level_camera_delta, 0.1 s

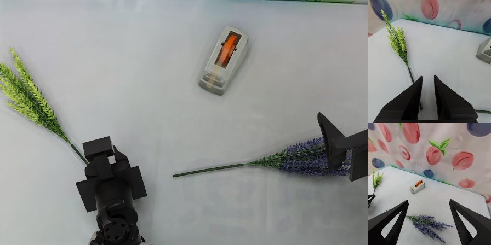R 240 762 263, -34 40 85, 93 0 37, 89. L -133 948 244, -20 56 81, 97 -2 26, 26. Camera 1001, 0 95 30, 100 0 0

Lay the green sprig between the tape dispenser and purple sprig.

R500500500 L472500503499486502502
